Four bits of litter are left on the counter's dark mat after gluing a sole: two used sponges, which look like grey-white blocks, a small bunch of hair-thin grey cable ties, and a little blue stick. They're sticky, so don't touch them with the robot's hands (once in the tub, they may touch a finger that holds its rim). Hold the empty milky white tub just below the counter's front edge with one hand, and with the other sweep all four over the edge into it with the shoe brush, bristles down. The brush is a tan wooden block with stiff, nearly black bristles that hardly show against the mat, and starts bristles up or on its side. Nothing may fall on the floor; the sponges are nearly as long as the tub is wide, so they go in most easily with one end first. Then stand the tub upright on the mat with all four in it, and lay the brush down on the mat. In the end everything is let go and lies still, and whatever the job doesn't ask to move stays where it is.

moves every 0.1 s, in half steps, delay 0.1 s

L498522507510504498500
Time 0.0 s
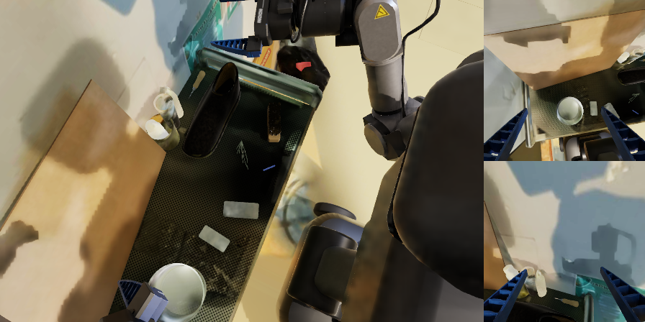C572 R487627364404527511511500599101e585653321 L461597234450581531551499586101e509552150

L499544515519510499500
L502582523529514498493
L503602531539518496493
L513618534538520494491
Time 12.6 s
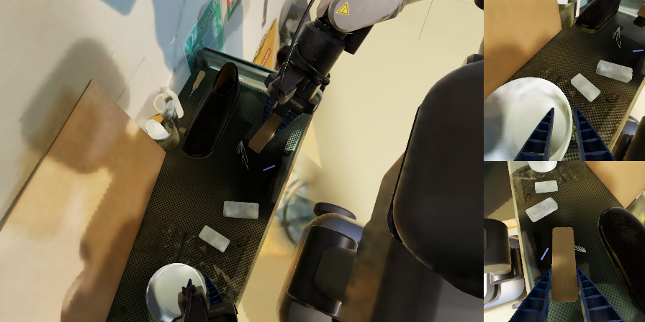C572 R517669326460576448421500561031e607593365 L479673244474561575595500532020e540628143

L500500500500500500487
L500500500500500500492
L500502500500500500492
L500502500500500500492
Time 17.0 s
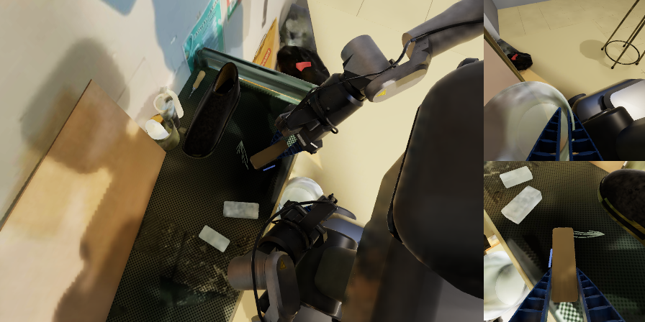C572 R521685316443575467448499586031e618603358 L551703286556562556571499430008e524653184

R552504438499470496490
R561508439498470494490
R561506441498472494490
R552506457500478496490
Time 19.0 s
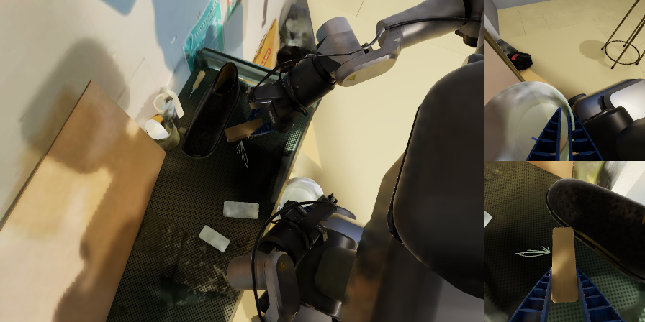C572 R506685332439576478465500594031e609610360 L551703286556561556571499430008e524653184

R498506473500488500490
R494504466499474498490
R490504461499462498490
R491506469499460496490e456502514
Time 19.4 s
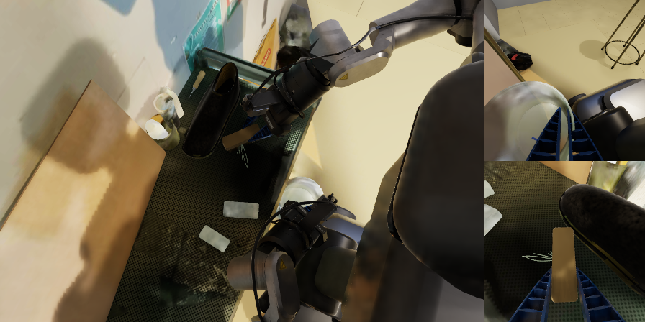C572 R503685327442575469452499588031e605610361 L551703286556561556571499430008e524653184

R491506469499460496490e460516506
R491504471497462499490
R495506470497460499490
R496506472499460498490
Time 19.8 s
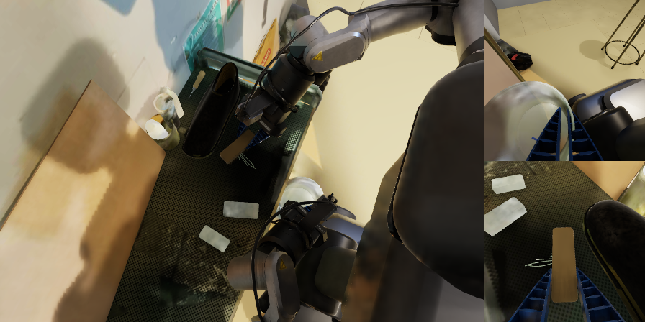C572 R501685322453575454429499570031e596612363 L551703286556561556571499430008e524653184

R496504472499462498490
R504504475499474498490
R514504480499486496490
R514504486499494496490
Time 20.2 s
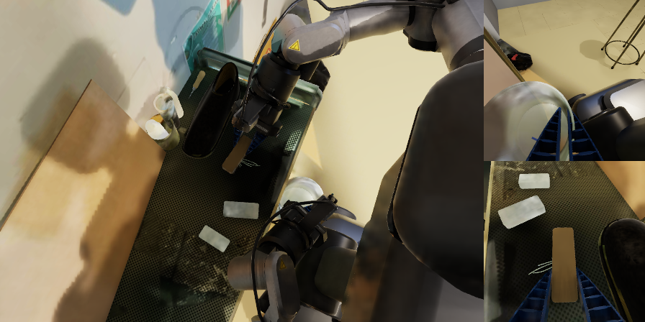C572 R500685318465576445415499553031e589616363 L551703286556561556571499430008e524653184

R510506492
R509506495
R507504495
R507504495
R507504495
R505504496
R506504498
R506504498
R506504498
R506504498
R506504498
R506504498
R506504498
R504504499
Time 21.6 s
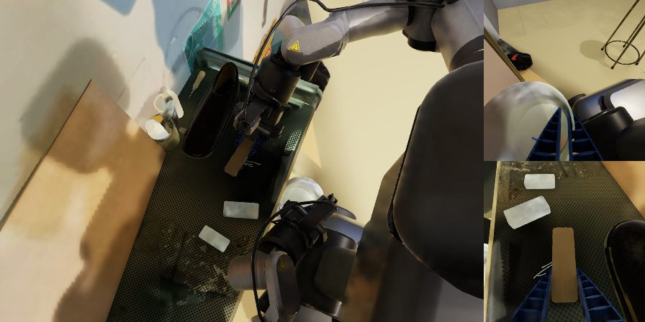C572 R502685316466576444414500551031e589615363 L551703286556561556571499430008e524653184

R504502499
R504502499
R504502499
R504502499
R504502499
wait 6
R509502497500510500490 L497500497
R518502491500522500490 L497500493
R533504486500538500490 L497500493
R544504481500548500490 L496502495
R562504471499544498490 L499502496
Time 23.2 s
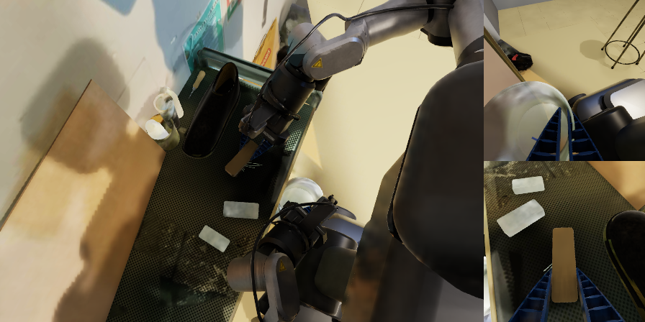C572 R504685315454575453428499569031e598612362 L551703286556561556571500430008e524653184

R575506459499538496490
R587508448499520496490
R594508442496506495490
R589508448496492495490
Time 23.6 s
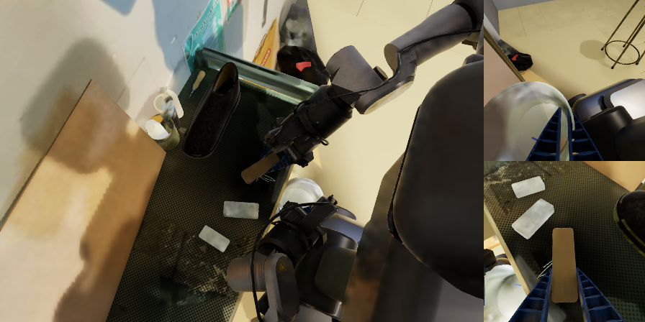C572 R517685307444575464444497583031e612610358 L551703285556561556571500430008e524653184

R586508449498482494490e537468491
R564510466500478496490e510466505
R545508479499478496490
R516488498500488496490
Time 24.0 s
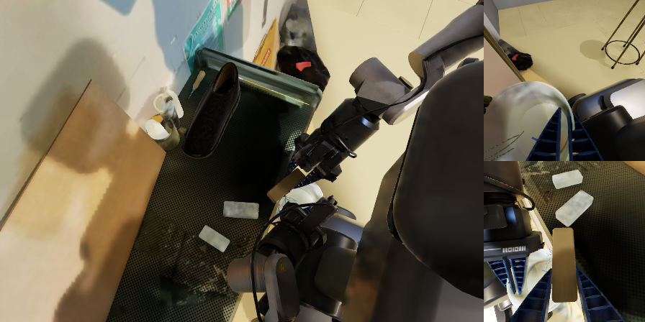C572 R531685297450575456434500575031e618605357 L551703285556561556571500430008e524653183

R493470511
R449458519501498504490
R418456526500496506490
R396468518503478507490
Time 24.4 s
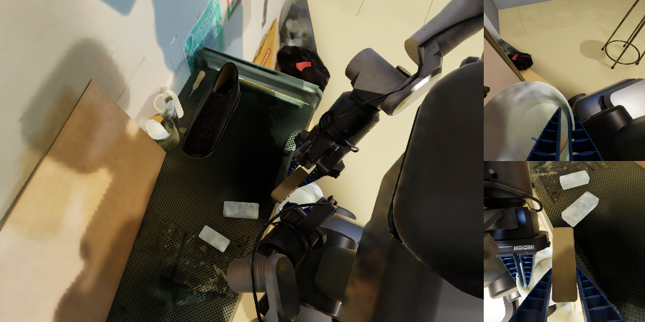C572 R530681298455577454431503572031e612600361 L551703285556561556571500430008e524653183

R387478499503464507490
R374480487501456508490e375584504
R373480479499454509490
R371482475499454509490
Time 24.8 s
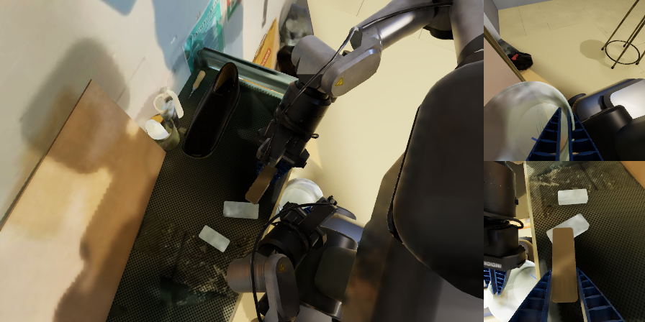C572 R512680298470577444414503551031e591611363 L551703285555561556571500430008e524653183

R376484476498452507490
R382482476498456505490
R387482476498460505490
R411484480500470504490
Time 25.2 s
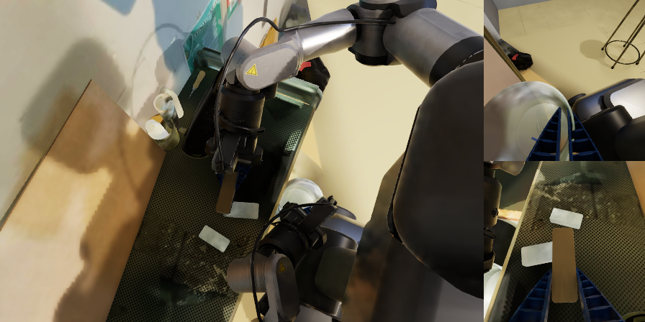C572 R491679293490576436402502518031e562620356 L551703285555561556571500430008e524653183

R432484485500480504490
R461488493500492504490
R478488498
R489492500
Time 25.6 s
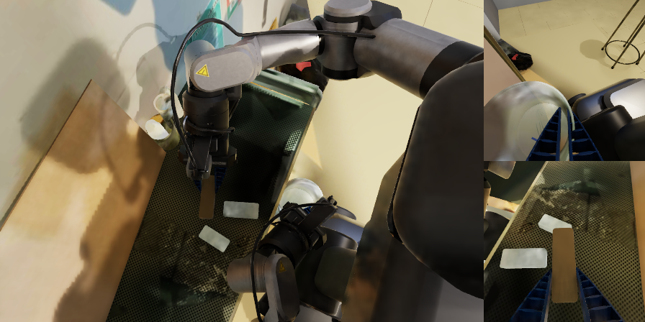C572 R482678290498576435400502505031e547619349 L551703285555561556571500430008e524653183

R487492500
R487492500e495490504
R487492500
R488490502
R487490500
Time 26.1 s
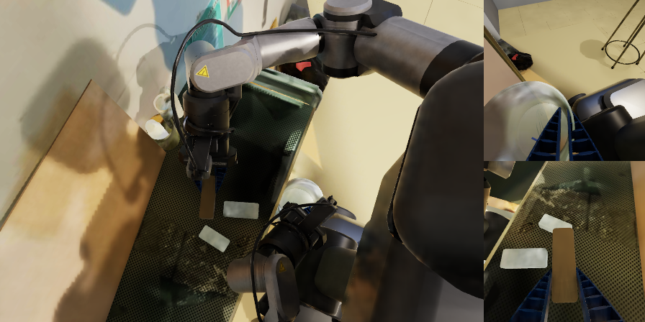C572 R482679290498576435400502505031e547619349 L551703285555561556571500430008e524653183

R487490500
R487490499
R487490499
R487490499
R487488499
R496502500 L493500481498502501493
R506518500 L488500462498504501493
R511528500 L478498442499506498493
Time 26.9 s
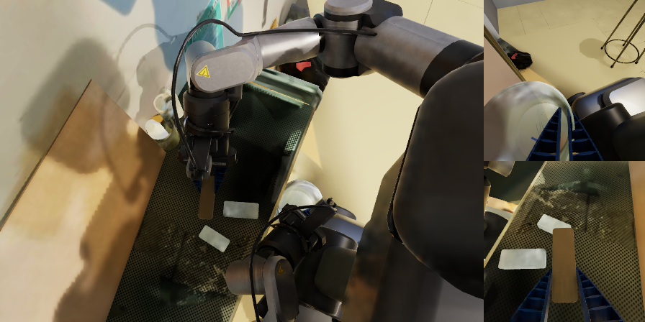C572 R482679290497576435400501505031e548619350 L550703283556562555571499429008e523652181

R511526500 L474498431499508498492
R504512500e503490507 L476500441500506500493
Re497484510 L478498459500504500493
R494496502 L489496481
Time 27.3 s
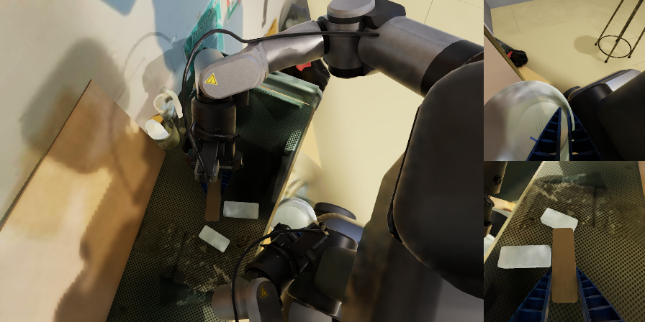C572 R485684290497576435400501505031e550620351 L544703270559562552567499426008e520648173

R494496500 L496498495
R494494500
R492494501
R492494501
R492494501
R494496500
R494496500
R494496500
R494496500
R494496500
R496496500
R496496500
R496496500
R496496500
R496496500
R496496500
R496496500
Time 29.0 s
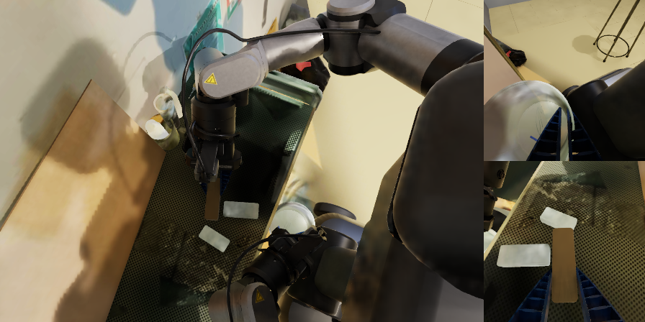C572 R484684290497576435400501505031e549619351 L544703269559562552567499426007e520648172

R497498499
hold
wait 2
R517504500
R533510498 L498498501
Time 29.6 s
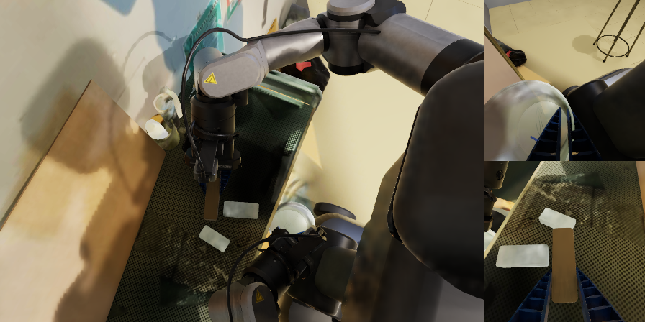C572 R484684290496576435400500505031e550619352 L544703269559562552567499426007e520648172

R547512500499510498490
R551508498499518498490
R559508499499510498490
R563508496
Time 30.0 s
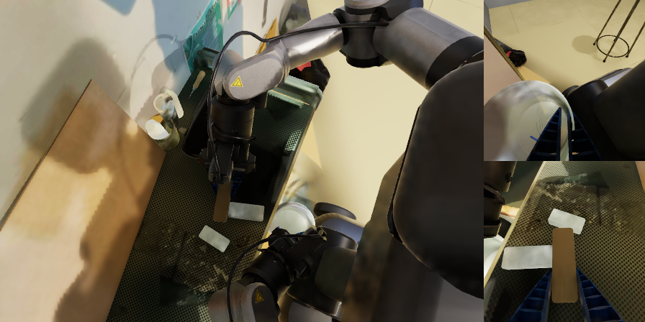C572 R493684289490575435401499514031e560619356 L544703269559562552567499426007e520647172

R560508495
R560508495
R561508497
R563508496
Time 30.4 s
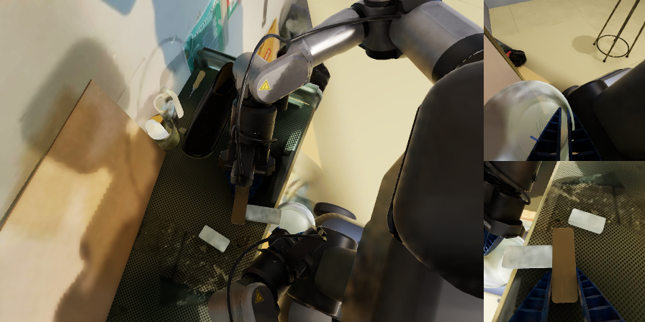C572 R502684288490575435401499514031e568618360 L544703269559562552567499426007e520647172

R556508496
R552508496
R533508498
R517508500
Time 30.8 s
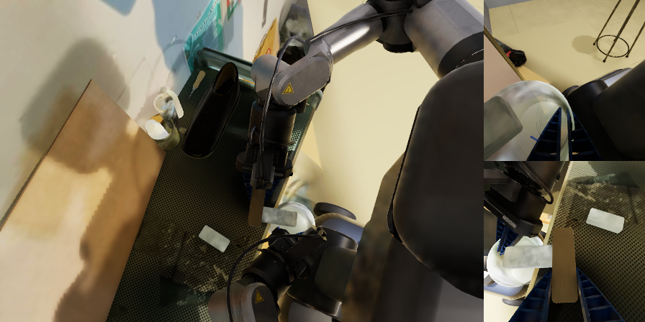C572 R511684287490575435401499514031e574616362 L544703269559562552567499426007e520647172

R491494505
R472480506
R446464503503506501490
R434454499501512502490
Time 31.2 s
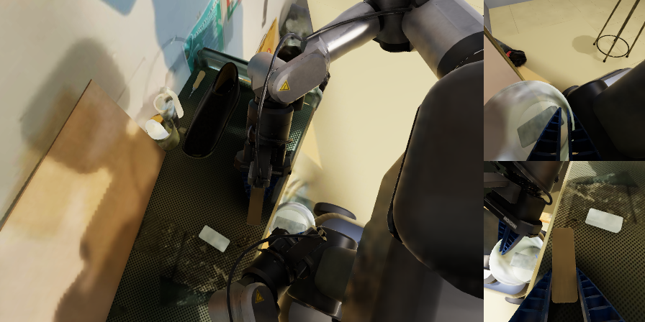C572 R507681287491576435401501515031e571617361 L544703269559562552567499426007e520647172

R409470489501524502490e456518480
R386490481500538500490e447534466
R384496470498538501490
R388496473501536502490 Le491496499
